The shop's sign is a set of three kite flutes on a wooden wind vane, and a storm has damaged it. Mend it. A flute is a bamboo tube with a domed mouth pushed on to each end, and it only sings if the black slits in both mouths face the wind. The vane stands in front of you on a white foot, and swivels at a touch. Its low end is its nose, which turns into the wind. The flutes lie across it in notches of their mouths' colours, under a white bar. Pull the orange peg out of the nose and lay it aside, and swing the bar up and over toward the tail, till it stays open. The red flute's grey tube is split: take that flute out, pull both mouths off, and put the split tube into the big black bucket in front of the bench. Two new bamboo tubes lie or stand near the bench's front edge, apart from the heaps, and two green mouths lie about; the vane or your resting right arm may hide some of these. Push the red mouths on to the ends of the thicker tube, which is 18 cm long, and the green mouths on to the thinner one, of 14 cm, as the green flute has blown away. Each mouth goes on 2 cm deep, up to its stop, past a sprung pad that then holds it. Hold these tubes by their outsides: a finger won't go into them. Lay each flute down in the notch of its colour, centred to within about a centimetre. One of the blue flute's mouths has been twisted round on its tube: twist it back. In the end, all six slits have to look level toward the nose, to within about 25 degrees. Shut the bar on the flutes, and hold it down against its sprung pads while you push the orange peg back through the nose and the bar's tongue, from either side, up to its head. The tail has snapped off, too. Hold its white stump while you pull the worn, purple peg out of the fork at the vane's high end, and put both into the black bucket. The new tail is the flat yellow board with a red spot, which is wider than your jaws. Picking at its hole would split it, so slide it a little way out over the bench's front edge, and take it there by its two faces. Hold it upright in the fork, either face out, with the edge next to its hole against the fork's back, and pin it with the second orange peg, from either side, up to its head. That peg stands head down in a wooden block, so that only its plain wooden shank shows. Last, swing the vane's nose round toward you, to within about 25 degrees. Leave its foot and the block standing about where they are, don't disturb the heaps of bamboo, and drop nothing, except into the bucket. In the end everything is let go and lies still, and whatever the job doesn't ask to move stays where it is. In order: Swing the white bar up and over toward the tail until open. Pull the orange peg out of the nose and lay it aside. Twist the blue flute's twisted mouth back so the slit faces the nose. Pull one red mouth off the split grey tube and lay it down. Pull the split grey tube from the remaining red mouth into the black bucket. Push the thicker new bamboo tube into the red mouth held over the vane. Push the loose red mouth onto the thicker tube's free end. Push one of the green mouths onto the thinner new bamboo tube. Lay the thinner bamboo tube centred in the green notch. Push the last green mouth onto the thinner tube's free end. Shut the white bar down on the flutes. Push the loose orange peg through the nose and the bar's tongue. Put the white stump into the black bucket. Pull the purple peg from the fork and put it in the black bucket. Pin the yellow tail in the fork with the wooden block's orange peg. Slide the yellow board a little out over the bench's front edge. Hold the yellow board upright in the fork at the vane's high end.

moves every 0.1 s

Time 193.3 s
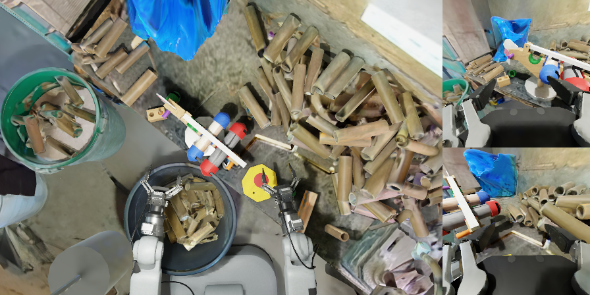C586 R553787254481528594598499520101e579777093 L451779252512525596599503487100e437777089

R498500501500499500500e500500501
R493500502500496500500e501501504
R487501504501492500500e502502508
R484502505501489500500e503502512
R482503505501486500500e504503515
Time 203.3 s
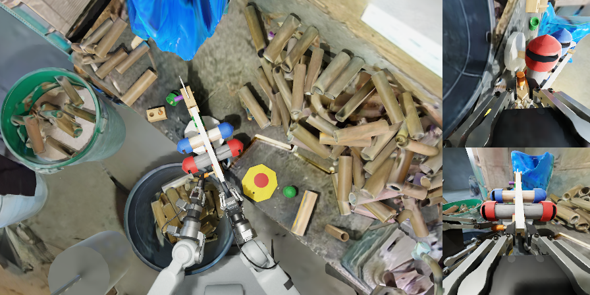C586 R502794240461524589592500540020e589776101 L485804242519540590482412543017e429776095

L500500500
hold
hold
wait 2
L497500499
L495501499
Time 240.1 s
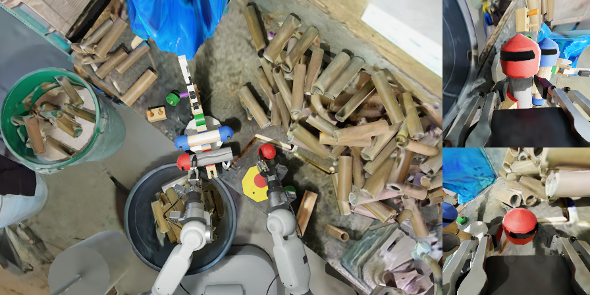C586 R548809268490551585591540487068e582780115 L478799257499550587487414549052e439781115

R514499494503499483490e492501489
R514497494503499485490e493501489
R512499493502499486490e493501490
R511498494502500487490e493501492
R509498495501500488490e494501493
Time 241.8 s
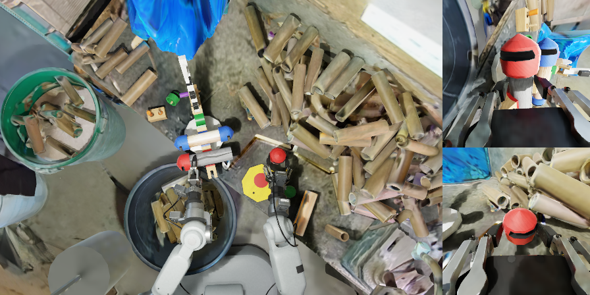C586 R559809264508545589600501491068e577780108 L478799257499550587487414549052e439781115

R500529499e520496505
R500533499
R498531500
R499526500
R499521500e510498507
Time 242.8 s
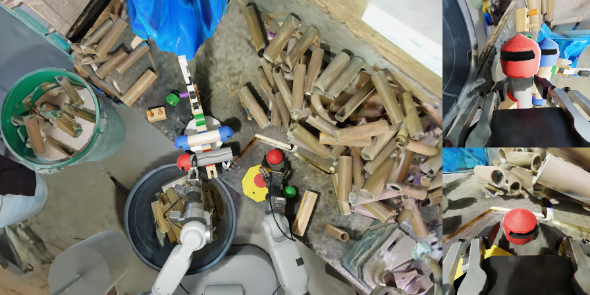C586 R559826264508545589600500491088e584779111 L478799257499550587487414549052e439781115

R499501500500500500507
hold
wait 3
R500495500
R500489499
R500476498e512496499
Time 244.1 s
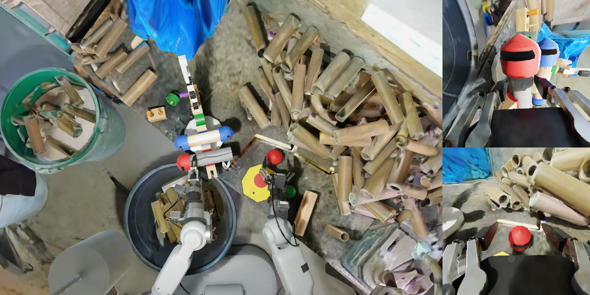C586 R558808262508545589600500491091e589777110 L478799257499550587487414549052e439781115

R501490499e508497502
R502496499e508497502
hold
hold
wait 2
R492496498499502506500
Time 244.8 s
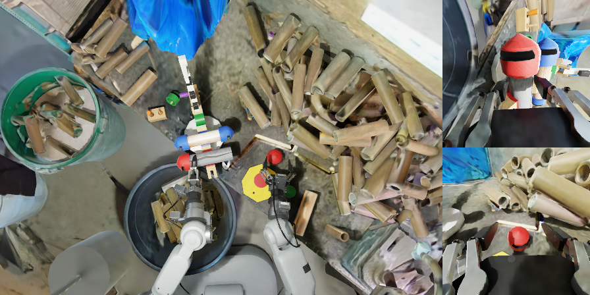C586 R559806261508546589600500491091e591777110 L478799257499550587487414549052e439781115

R484493497497503513500
R470486494495506525500
R462480492494509534500e465509501
R454476491493510540493e460508502
R453474492493511541493
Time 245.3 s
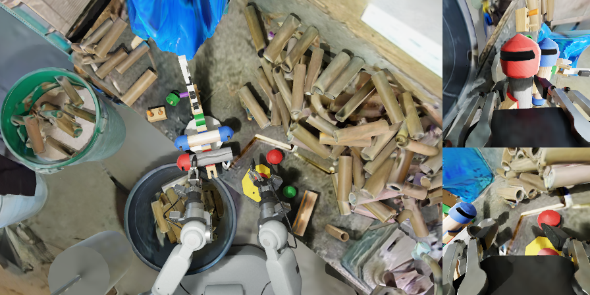C586 R539800256490557581582551474088e574781109 L478799257499550587487414549052e439781115

R452473492493511542491
R453475491492511542494e467502501
R457479492492511539493e496500504
R456481493493509536495
R463493498495506527500
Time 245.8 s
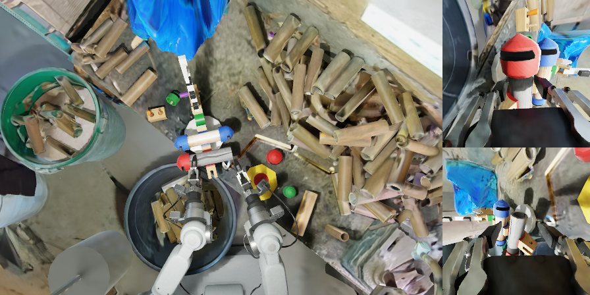C586 R517789252465553577527584454078e559782109 L478799257499550587487414549052e439781115

R473504504496504518500e504500504
R486513506497502508500e515501508
R494514507
R498509504
R499504501e508500502
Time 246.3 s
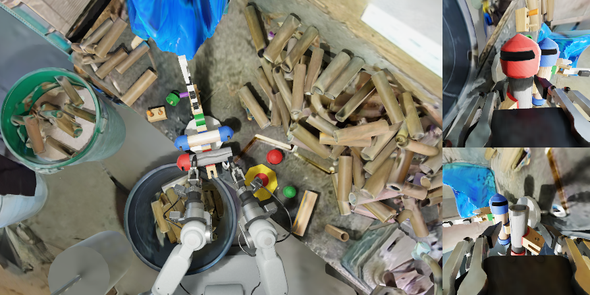C586 R509792254460551576512585449077e561783112 L478799257499550587487414549052e439781115

Re508500502
hold
hold
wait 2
R499502503
R497504505
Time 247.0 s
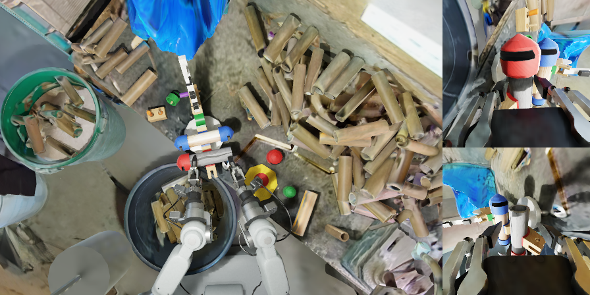C586 R509793255460551577512586450077e564783113 L478799257499550587487414549052e439781115

R495507510500501500500e518499514
R493510514e522499519
R493512515500501498500
R492513514
R493509511500501500500e515498517 Le505501497
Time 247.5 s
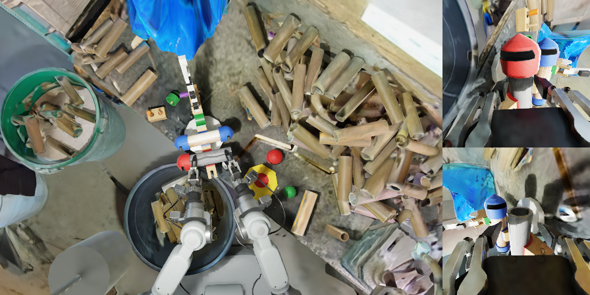C586 R506797262462550578511586450077e567782120 L478799258499550587488414549052e439781115

R496507508e523497517 Le505501497
R498504503500500499460
R498502500500500500460 L498501499
R500501500500500500460
R500501499500500500460
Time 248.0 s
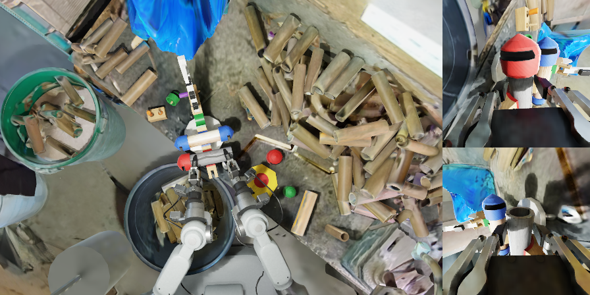C586 R505798263463550578511586450052e572782124 L478799258499550587487414549052e440781114

R500501499500500500460
R501501500500500500460
L500500500500500500539
L500500500500500500539
L500500500500500500535
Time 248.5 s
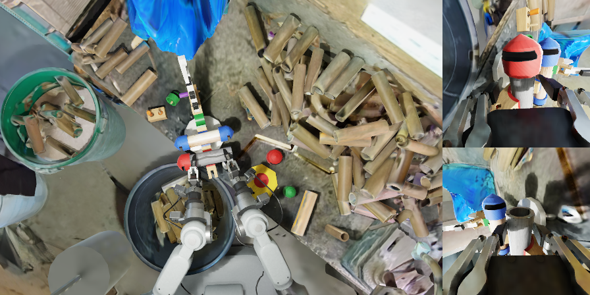C586 R505798263463550578511586450052e572782124 L478799257499550586487414550081e440781114

L500498501500500500516
L500498501
L500498501
L500498501
L500498501
L495499500500502499500
L491499499500503498500
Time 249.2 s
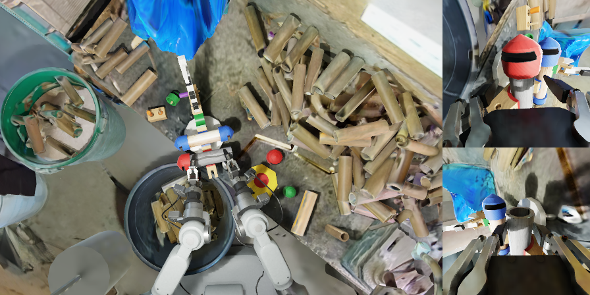C586 R505798263463550578511586450052e573782124 L477799257501550586487414550090e438780113

Re520496510 L481500497501505498500
Re525494513 L477501495501507498500
L475501495500505499500
R498500499 L483500496500504499500
Re513496508 L493500498500502499460
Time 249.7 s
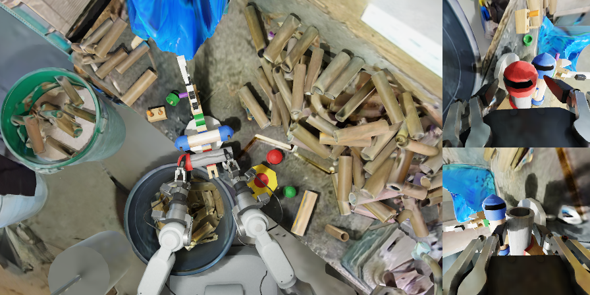C586 R505798263463550578511586450052e577781126 L469799256511549586489414550090e429778108

Re514496508 L497501498500500500460
L501501499500500500460e496499500
L502501499500500500460e496499500
L502501499500501500460
L502501499500501499460
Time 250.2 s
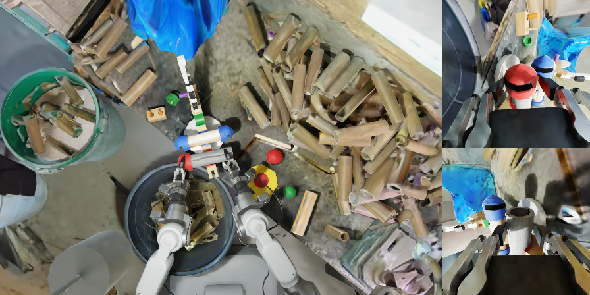C586 R505798263463550578511586450052e580780128 L468799256511549587489414550067e428777108

L502501499
hold
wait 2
L499500499
L497500498
L492501498
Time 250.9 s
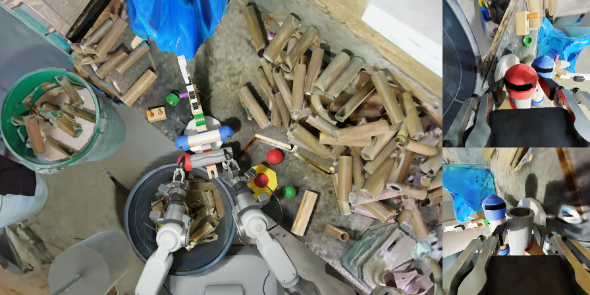C586 R505798263463550578511586450052e581780128 L467799255512549587489414550067e427777107

L488501498
L483501497
L480501497
L477500497
L476498497
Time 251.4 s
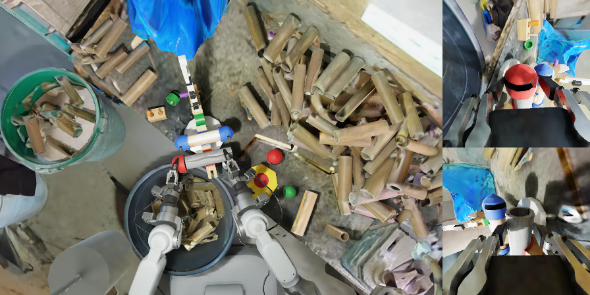C586 R505798263462550578511586450052e581780128 L461800253513549586489415551067e423775104

L468493496
L462489496
L459488496
L460488495
L468490496
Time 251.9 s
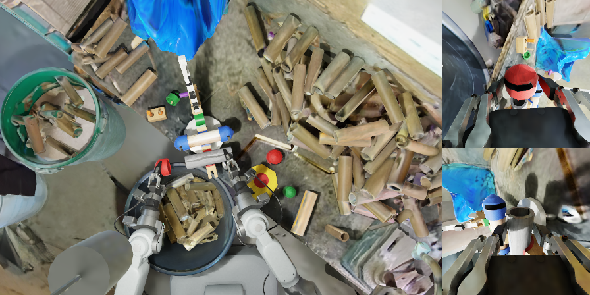C586 R505798263463550578511586450052e581780128 L445796250513550586489415551067e415771098

L476492498
L488495500
L494496501
L498497501
L497497501
L497498501
L497498501
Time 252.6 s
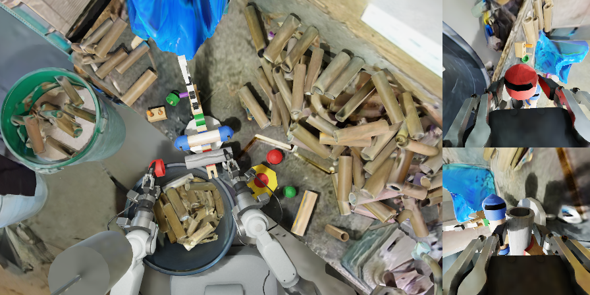C586 R505798263463550578511586450052e581780128 L441795249512549586489414550067e413770097

L498498501
L499498501
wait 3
R500496500
R500493500
R499484500
R498475500e511495514
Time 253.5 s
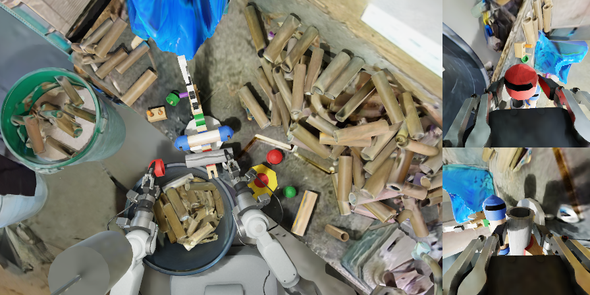C586 R506797262464552577511585448052e581779128 L440795250512549586489414550067e413770097

R498469493e516494510
R498469485
R495478467
R496486455501497500490
R486501448501493499490
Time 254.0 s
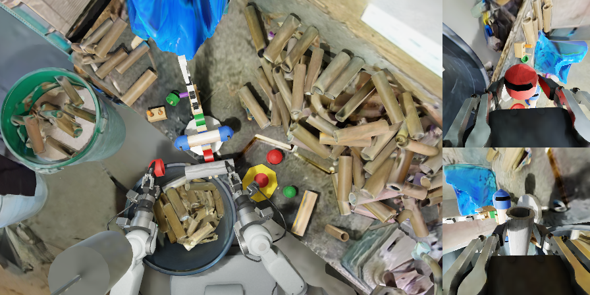C586 R506789249463551577513585449052e589777124 L440795250512549586489414550067e413770097

R480508450502491498490
R470522451501487497490
R466527455502485496490
R467530459501485496490
R469530460500486496490
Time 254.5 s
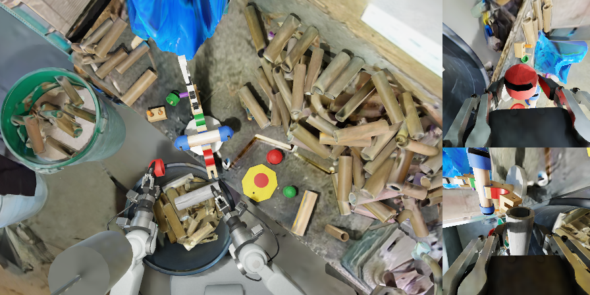C586 R493801226450552569529585456052e597775113 L440795250512549586489414550067e413770097

R478521472501490498490e502498489
R483513480501493499490e499500491
R492505491500497500531
R495498497500498501531
R497496500501499501527
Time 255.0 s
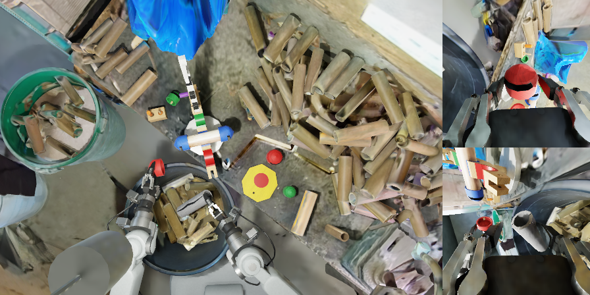C586 R488807219445553564535585459077e598774110 L440795250512549586489414550067e413770097

R498496501501500500510
R498497501
R497496500
R498497500
R498498500
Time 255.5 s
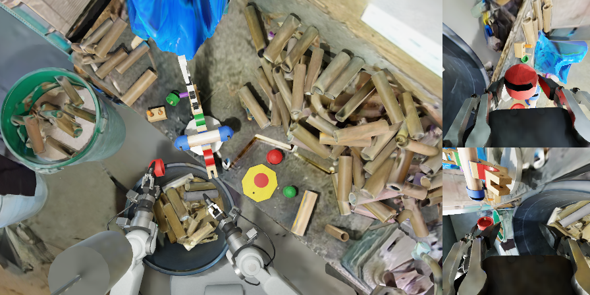C586 R488806219445553564535585460082e597774110 L440795250512549586489414550067e413770097

hold
hold
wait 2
R502499501e500500498
R506498502502501499500e498500494
R513496505505502497500e496500487
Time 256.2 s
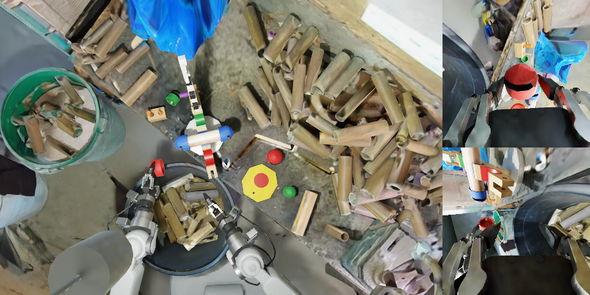C586 R490805220446552566536585462082e597774108 L440795250512549586489414550067e413770097

R519495505506503495500e494500479
R527494507507505494500e492499473
R535495506508505492500e491497468
R542497504508506489500e490495463
R550498502508507486500e488492460
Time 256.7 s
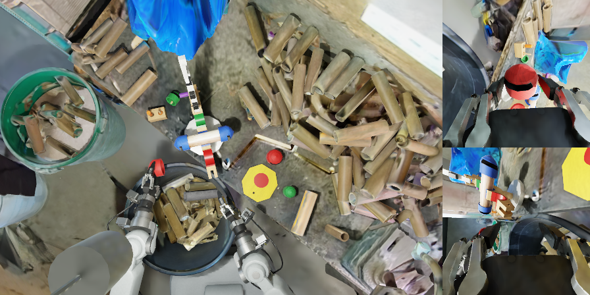C586 R506802224461548578547584472082e593772093 L440795250512549586489414550067e413770097

R556500498508507484500e487489457
R563503493506507481500e487485455
R567506487504507479500e486482454
R570506483503506477500e486479455
R571509477501506475500e486476456
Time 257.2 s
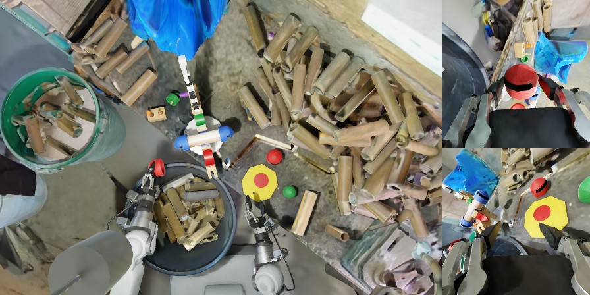C586 R539803220488548587573563475082e586765071 L440795250512549586489414550067e413770097

R572509472498505475500e486474459
R569508468496504475500e486472461
R568505467495504475500e487472465
R561505466494503476500e488472469
R555503467494502478500e490474473
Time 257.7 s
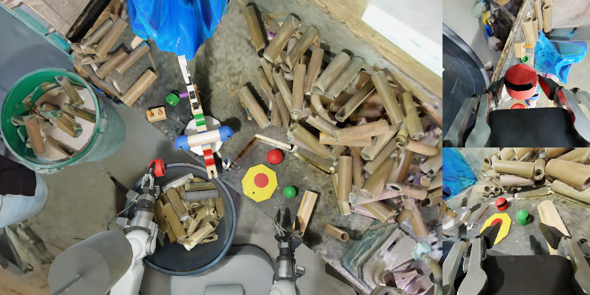C586 R572805205517552584592523468082e580752054 L440795250512549586489414550067e413770097

R547502469493501481500e491476478
R539500473494501484500e492480483
R529499480496501489500e494485488
R517501487497501494500e497491493
R507500494498500497500e499496497
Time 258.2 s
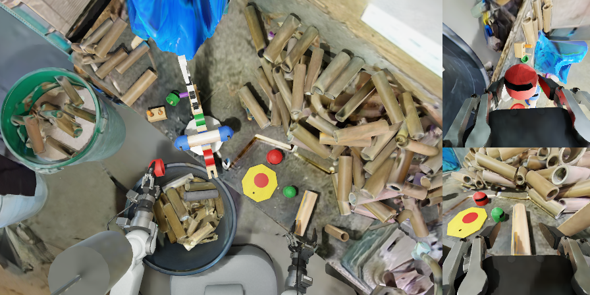C586 R587805196529553580594501466082e577744047 L440795250512549586489414550067e413769097

R502500498
hold
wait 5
R500507501 L500498497500505502490
R501512502 L501495494500510504490
R501523503e525506511 L506489486501519508490
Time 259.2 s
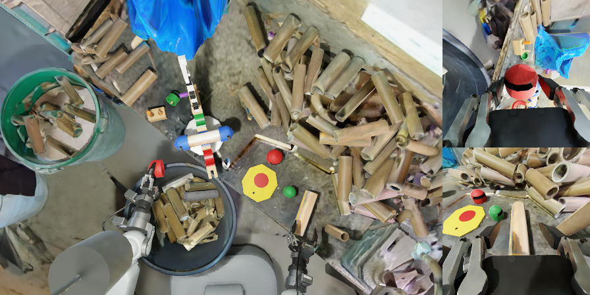C586 R588808196529553580594500465082e578745048 L442793248520549585499414551067e408766096

R501530503e532508515 L513485479501526511490
R499533502 L522483475501527511490
R499531501 L532484472501526510490
R499525501e516507511 L530489477501519507490
R499520500e519504511 L522493484500512505490
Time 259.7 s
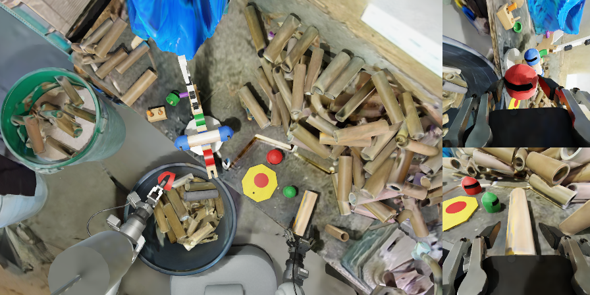C586 R588821197529553580594500465082e587749053 L454785237544553572533416543067e393754096

R498514500 L513498491500506502490
R499511500 L505498497
R500505501500500500460
R499502501500500500460e507500503
R498501500500500500460e507499503
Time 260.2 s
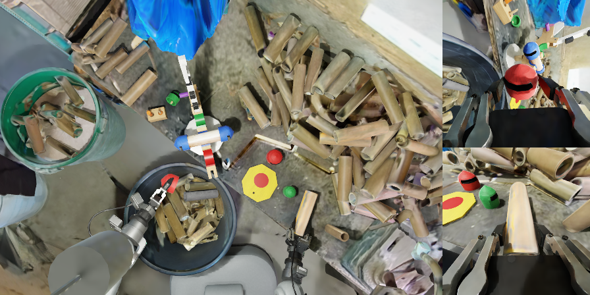C586 R588825197529553579594500465052e590749055 L456785236546554571535416541067e392753096

R499500501500499500460
R499500501500500501460
R499500500500500500460
R500501500500500500460
R500496500
R500491500
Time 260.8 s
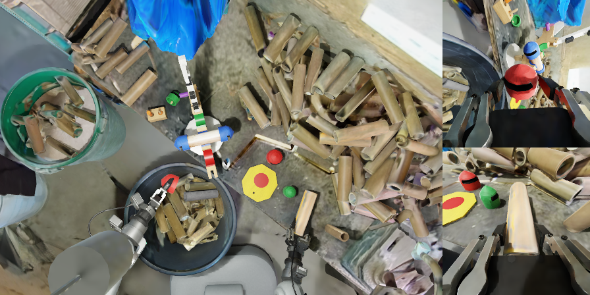C586 R587824197529554579594500466051e591749056 L456785235546554571535416541067e392753096

R498479502
R497469504
R489459509502499501490e510493499
R483454512502498501490e511496502
R468458515503493504490
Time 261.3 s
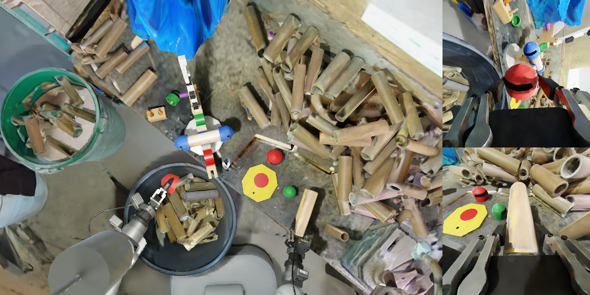C586 R582809200526554580595501468051e594747055 L456785235546554571535416541067e392753096

R458464516504489506490
R455474514503486507490
R454481512503485508490
R466487508503489506490
R477490505503493504490
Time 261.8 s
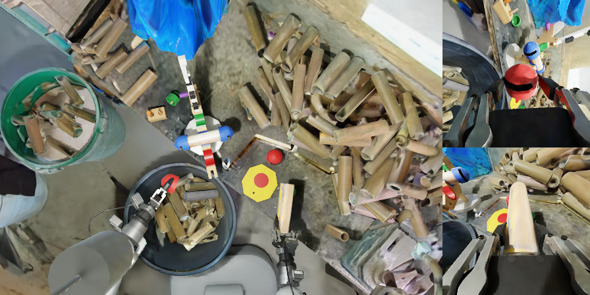C586 R562799204503552586598513489051e600745058 L456785235546554571535416541067e392753096

R488494503502497502490
R496496502
R499497501
R500497501
R500498501
R500498501
R500498501
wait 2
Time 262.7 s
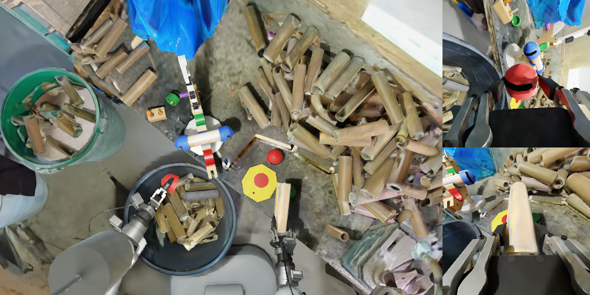C586 R560798205500551586598515491051e601746059 L456785235546554571535416541067e392753096

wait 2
R498499501500499500490e501500501
R494498506502497500490e500503502
R487496512504494501490e497508505
R482495516505492500490e495512507
R478494520506490500490e493516510
R471494523507487500490e492519513
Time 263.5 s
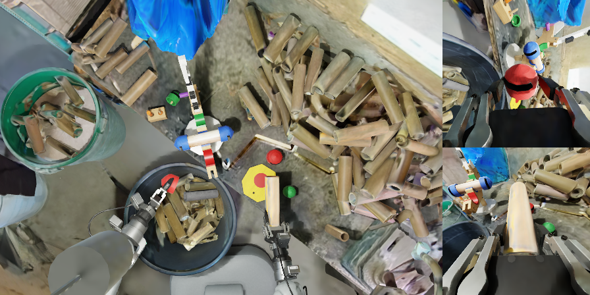C586 R550794212486542589598516508051e599751062 L456785235546554571535416541067e392753096

R468494524507485499490e491521516
R465494523507484499490e490523519
R462493522508483499490e489524521
R460495519507481499490e488524523
R460497516506481498490e488524526
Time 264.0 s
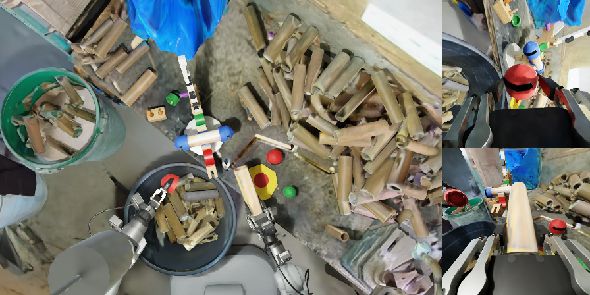C586 R528790222457531585590511542051e593762073 L456785235546554571535416541067e392753096

R461499514506481498490e487523528
R460501510505480498490e487523530
R464504507504480497490e487521531
R467505504503480497490e487519532
R470505501501481497490e487517532
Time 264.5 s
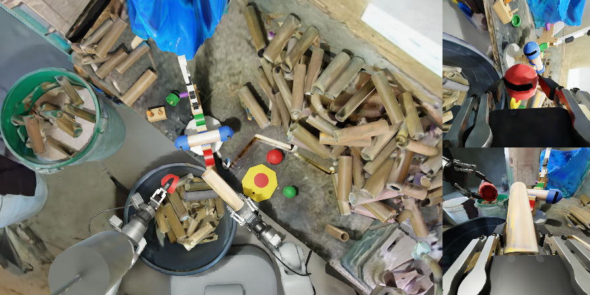C586 R509790223431527567570503571051e588772086 L456785235546554571535416541067e392753096

R474506499500483497490e488515531
R477505498500484497490e489513529
R481506497500485497490e489511528
R485505497499487498490e490509525
R489504496499489498490e492507521
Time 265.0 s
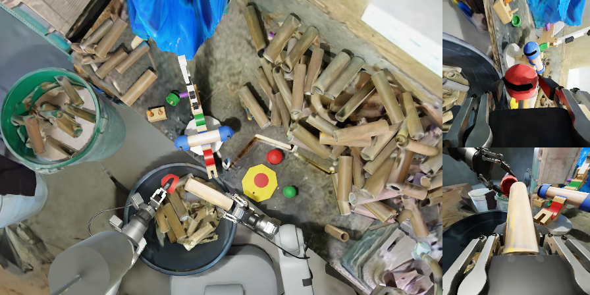C586 R497793220415532542544499590051e582778101 L456785235546554571535416541067e392753096

R492504497499491498490e493505517
R494503498499494499490e495503513
R497502500499497500490e497502507
R499501499e498501503
hold
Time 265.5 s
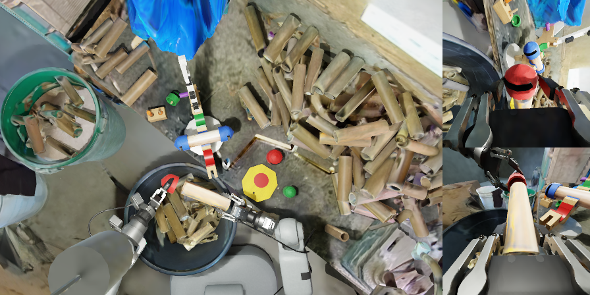C586 R495794219412533535537499593051e580780106 L456785235546554571535416541067e393753095

hold
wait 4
L503498497505496503490
L507497494510492505490
L517499488511491504490
L518500487512490504490
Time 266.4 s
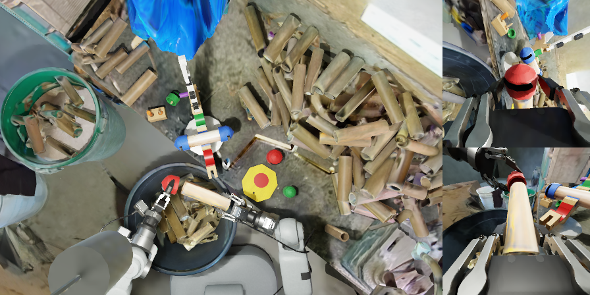C586 R495794219412533535537500593051e580780106 L457783235532545583538413533067e398756089

L517502490506495501490
L516506493
L506504503499500500490
L504504506498500500490
L503504505493502499490
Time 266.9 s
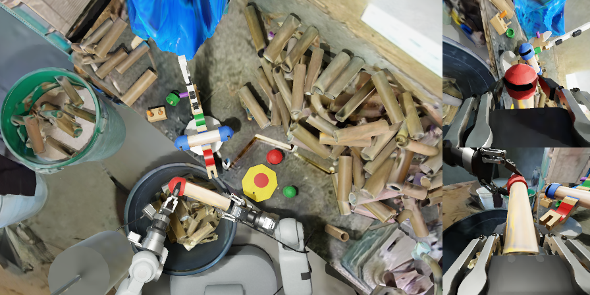C586 R495794219412533535537500593051e580780106 L462785233530544585537413532067e402759087

L505503503489504498490
L503500503490506498490
L502499503492508497490
L502500503496509497490
L500500504499508497490
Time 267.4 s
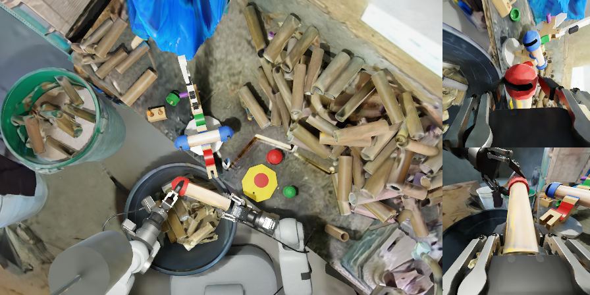C586 R495794219412533535537500593051e580780106 L465786234544555571537417541067e397758096

L499501502499504498490
L498501501
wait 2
L502500499
L504501498
L508501496
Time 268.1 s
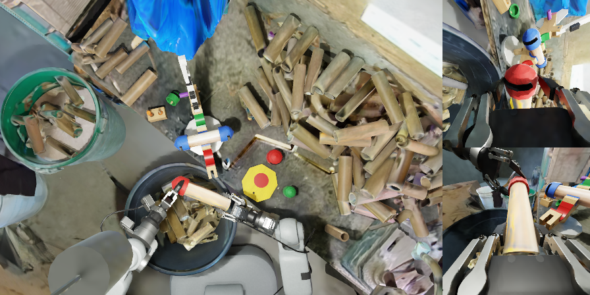C586 R495794219412534535537500593051e580780106 L465787234546555570537417541067e396757097

L511502494
L512501493
L514501492
L511501494
L508501495
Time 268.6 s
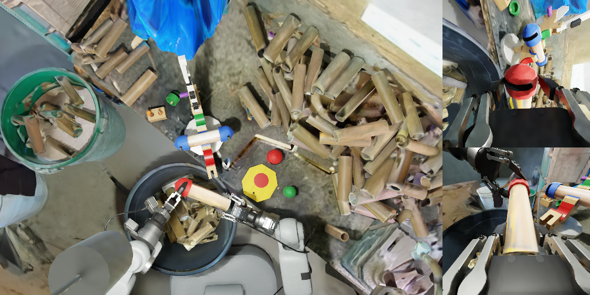C586 R495794219412534534537500593051e580780106 L468787232545555570537417541067e398758097

L504500497
L504500497
L504500497
L504500497
L504500497
L504500498
R500500501500500500540 L504500498
R500500501500500500540 L504500498
R500501500500500500537 L503500498
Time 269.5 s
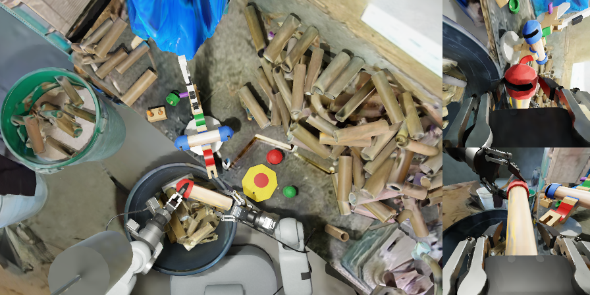C586 R495794219412533535537500593074e580780106 L470787231546555570537417541067e398758096

R500502499499500500518
R500502500499500500505
hold
hold
hold
R504499498
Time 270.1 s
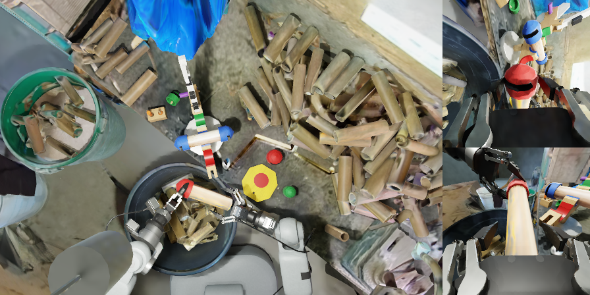C586 R495794219412533534537500593092e580779106 L470787231546555570537417541067e398758096

R508497496
R515495495e521494495 L497496501
R519493494e526492494 L495493502
R516496493 L488484506501499500490
R512496495 L482475510501498500490
